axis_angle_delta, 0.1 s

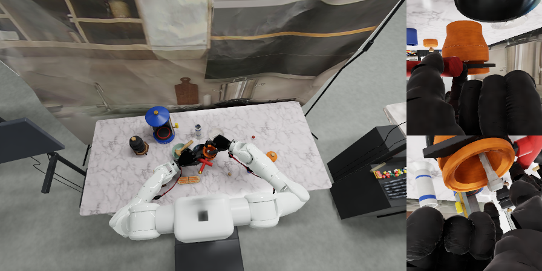R 416 -64 200, -29 76 -58, -93 -37 -1, 30, tips 0 -140 200, -8 -167 189, -12 -132 120, 20 -127 119, 24 -145 107. L 379 -10 143, -13 -78 -61, 80 -44 40, 21, tips -10 141 207, -4 164 191, -15 134 118, 3 130 109, 11 131 104. Camera -125 -11 1367, 48 -2 -88, -9 -100 -3

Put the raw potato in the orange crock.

right position: -2.5 -3.5 1.5; rotation: -0.92 -0.35 -0.16 9.7; gripper: 3.7; thumb: -0.1 0.1 0.1; index: -0.1 -0.1 0.1
left position: 0.0 0.0 0.0; gripper: 0.0; thumb: 0.0 0.0 0.0; index: 0.0 0.1 0.0
